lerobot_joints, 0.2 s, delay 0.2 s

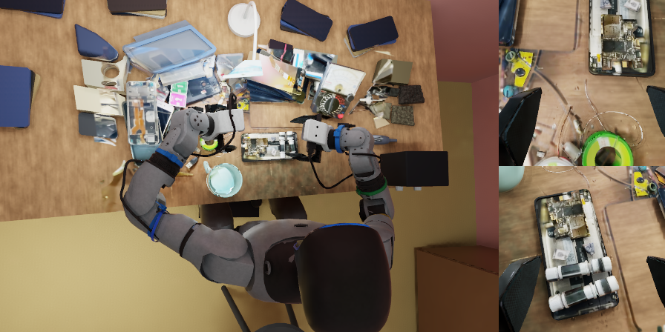R joints -24 -33 14 -21 -5 45 75, 246 -66 78, 12 70 -70, 98 -18 -2, 82. L joints -45 63 -46 -2 -29 25 -60, 265 89 66, 1 -67 -74, -100 -7 5, 81. Camera 149 199 858, 3 -19 -98, -2 -98 19
{"right_j1.pos": -24.3, "right_j2.pos": -32.6, "right_j3.pos": 14.3, "right_j4.pos": -21.3, "right_j5.pos": -4.8, "right_j6.pos": 45.0, "right_j7.pos": 75.1, "right_grip.pos": 100, "left_j1.pos": -45.3, "left_j2.pos": 63.5, "left_j3.pos": -46.0, "left_j4.pos": -2.1, "left_j5.pos": -28.7, "left_j6.pos": 24.7, "left_j7.pos": -59.9, "left_grip.pos": 99}

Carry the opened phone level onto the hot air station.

{"right_j1.pos": -29.2, "right_j2.pos": -28.9, "right_j3.pos": 28.3, "right_j4.pos": -11.1, "right_j5.pos": -5.0, "right_j6.pos": 34.4, "right_j7.pos": 70.5, "right_grip.pos": 100, "left_j1.pos": -37.4, "left_j2.pos": 68.5, "left_j3.pos": -35.2, "left_j4.pos": 3.8, "left_j5.pos": -30.2, "left_j6.pos": 14.4, "left_j7.pos": -65.7, "left_grip.pos": 100}
